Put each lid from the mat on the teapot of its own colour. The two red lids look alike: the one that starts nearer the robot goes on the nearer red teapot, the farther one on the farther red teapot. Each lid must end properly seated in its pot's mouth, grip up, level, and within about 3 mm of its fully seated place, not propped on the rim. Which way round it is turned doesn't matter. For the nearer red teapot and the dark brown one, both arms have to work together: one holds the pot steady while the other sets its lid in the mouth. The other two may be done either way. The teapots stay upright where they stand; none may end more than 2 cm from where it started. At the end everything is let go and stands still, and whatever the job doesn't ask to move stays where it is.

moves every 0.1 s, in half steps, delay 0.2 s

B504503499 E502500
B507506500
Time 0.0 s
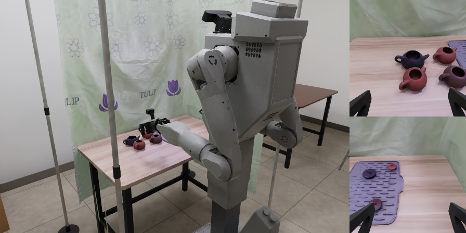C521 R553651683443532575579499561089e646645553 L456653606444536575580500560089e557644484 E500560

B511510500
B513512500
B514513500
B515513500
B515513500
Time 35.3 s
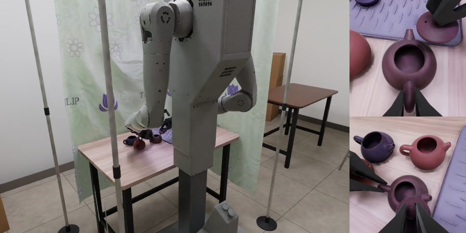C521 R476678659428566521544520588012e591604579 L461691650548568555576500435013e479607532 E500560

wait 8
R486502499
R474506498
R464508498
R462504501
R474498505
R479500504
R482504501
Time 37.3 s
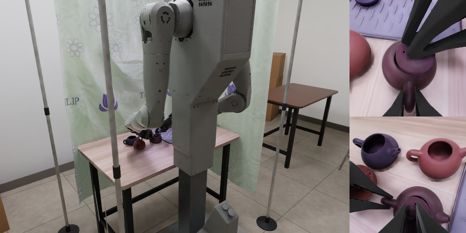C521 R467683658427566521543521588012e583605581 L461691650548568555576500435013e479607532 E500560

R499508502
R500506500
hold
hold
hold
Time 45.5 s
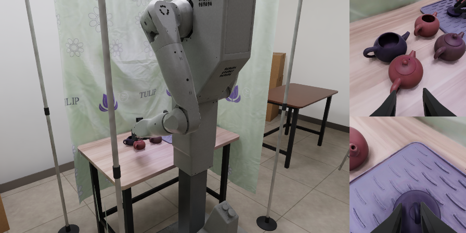C521 R476695706420560504506500600016e572600630 L446673617486554583599500517030e516596496 E500560

R502498501501500498494
R500498500500500500494
R500498500500500500494
R500480500
R501462498
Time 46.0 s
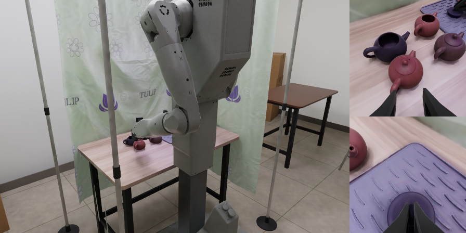C521 R476695706420560505506500600007e572600630 L446673617486554583599500517030e516596496 E500560

R484434478500498500494
R477418465498496499494
R460414447500492500494
R451418435500492500494
R439446421499492502494
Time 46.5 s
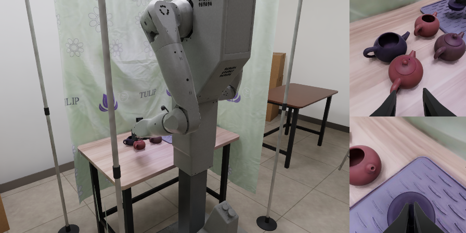C521 R472684701422563503504501600007e579601626 L446673617486554583599500517030e516596496 E500560

R434472409497492500494 L499496502
R428492403497494498494
R425492400497494500494
R427490411497494500494
R434490422497494500494
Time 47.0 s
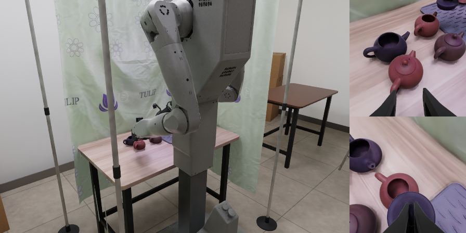C521 R459676681424565498499501600007e580603618 L446673617486554583599500517030e516596496 E500560

R441488435
R445488440499496502494
R450490447
R452492454499496502494
R457494470
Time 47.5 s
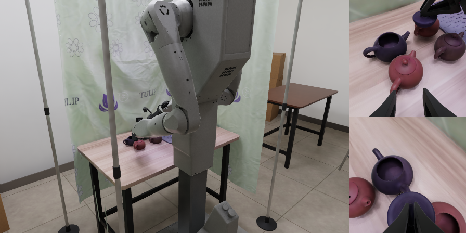C521 R445677663426567494494503600007e572605612 L446673617486554583599500517030e516596496 E500560

R462498481
R466494492
R471490495
R481488498
R489488502
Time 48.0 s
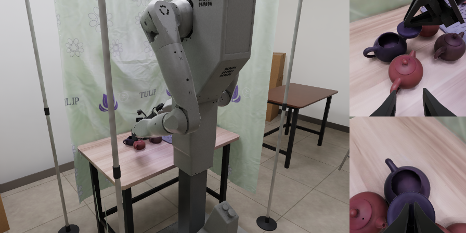C521 R437679656426567492493504600007e567606609 L446673617486554583599500517030e516596496 E500560

R495488504
R494488505
R496490505
R498492503
R499496502
R500496500
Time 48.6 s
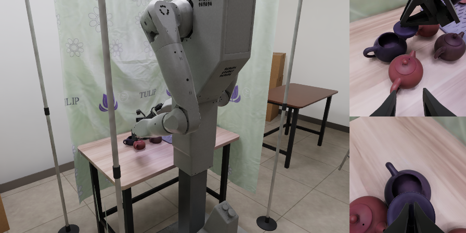C521 R436678655426567492493504600007e565606609 L446673617486554583599500517030e516596496 E500560

R498496499
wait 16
R485504496
R472510491
R460510487
R459508484
R473504489
R479504494
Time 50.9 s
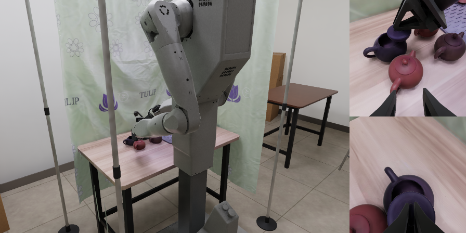C521 R431681654426567492493504600007e561605609 L446673617486554583599500517030e516596496 E500560

R484510495
R485510496
R490508497
R491508496
R494510498
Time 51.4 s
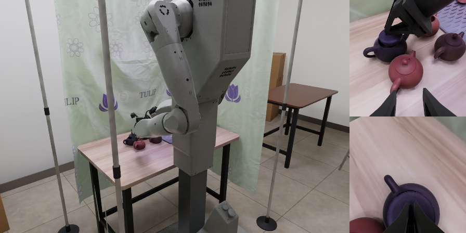C521 R426683653426567492494504600007e555605609 L446673617486554583599500517030e516596496 E500560

R497506500
R500506500
R502510501
R501508498
hold
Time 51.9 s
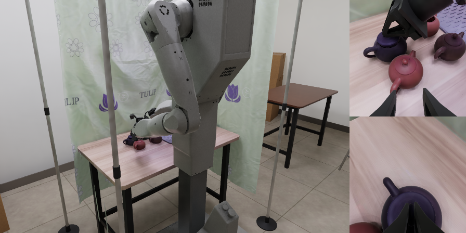C521 R425685653425566492493504600007e553605609 L446673617486554583599500517030e516596496 E500560

hold
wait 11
R502498501500500500520
R502498501500500500520
R500496500498500499517
R499494502
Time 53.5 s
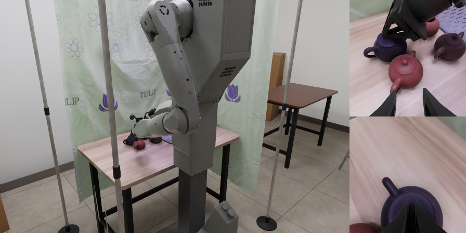C521 R425686653425566492493503600016e552604609 L446673617486554583599500517030e516596496 E500560

R499494502
R499494502
R499494502
R500476503
R502456507502504501500
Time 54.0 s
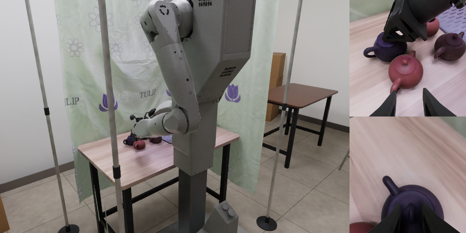C521 R425686652426566492493504600025e553605609 L446673617486554583599500517030e516596496 E500560

R528452536499516504500
R560466563498530503500
R594496584497536500517
R600508584497534500517
R592508578498532503510
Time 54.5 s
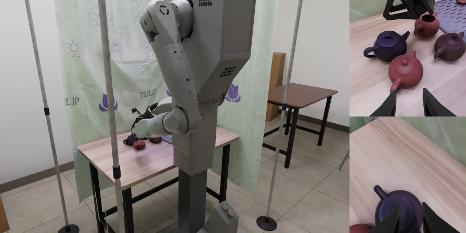C521 R429676662423564502506505600029e558606606 L446673617486554583599500517030e516596496 E500560

R585502580498534503500
R582500583498534503500
R581498582498532503500
R581502582498532503500
R584504584498534503500
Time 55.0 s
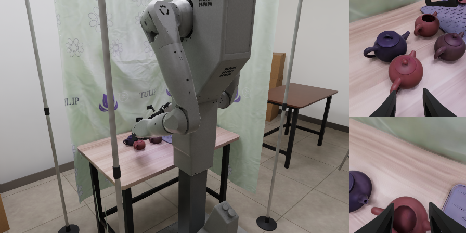C521 R452678685426563523536508593041e567606603 L446673617486554583599500517030e516596496 E500560

R582510583498534503500
R579514578498534503500
R571516572498534503500
R563516563496534505500
R550512553498530506500
